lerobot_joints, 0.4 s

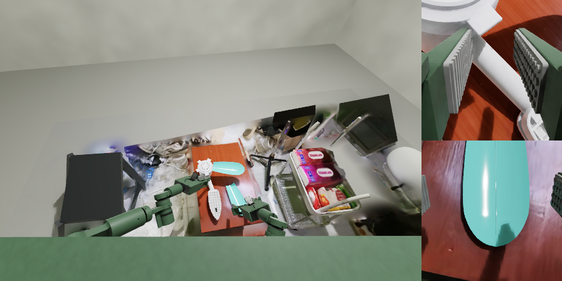R joints 101 -86 24 71 -14 -50 -126, 433 -158 90, 49 18 -86, 36 -93 1, 82. L joints -98 -106 131 -37 46 8 -59, 572 24 86, 55 -49 -68, -48 -85 21, 30. Torso joints 19. Base. Camera 114 2 1010, 62 -1 -79, 0 -100 0
{"right_j1.pos": 100.9, "right_j2.pos": -85.5, "right_j3.pos": 24.1, "right_j4.pos": 70.6, "right_j5.pos": -14.2, "right_j6.pos": -50.2, "right_j7.pos": -126.4, "right_grip.pos": 97, "left_j1.pos": -98.2, "left_j2.pos": -105.9, "left_j3.pos": 131.3, "left_j4.pos": -36.7, "left_j5.pos": 45.6, "left_j6.pos": 8.2, "left_j7.pos": -59.1, "left_grip.pos": 35, "t1.pos": 18.8, "forward.pos": 0.0, "left.pos": 0.0, "turn_left.pos": 0.0}

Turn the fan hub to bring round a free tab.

{"right_j1.pos": 99.4, "right_j2.pos": -84.6, "right_j3.pos": 23.9, "right_j4.pos": 68.0, "right_j5.pos": -16.4, "right_j6.pos": -46.6, "right_j7.pos": -124.3, "right_grip.pos": 97, "left_j1.pos": -98.2, "left_j2.pos": -113.9, "left_j3.pos": 118.9, "left_j4.pos": -33.0, "left_j5.pos": 51.8, "left_j6.pos": 8.1, "left_j7.pos": -52.1, "left_grip.pos": 37, "t1.pos": 18.8, "forward.pos": 0.0, "left.pos": -0.2, "turn_left.pos": -0.1}
